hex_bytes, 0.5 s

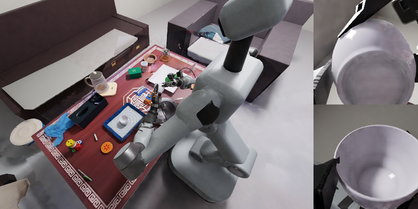R 17 690 615, -78 -34 -53, -61 63 48, 69. L 16 694 615, 23 -42 88, 35 88 33, 67. Camera 1035, 0 83 56, 100 0 0

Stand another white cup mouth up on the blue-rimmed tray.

7FF8048007FD7FD8016E18027F78087FA7FC7F91D6
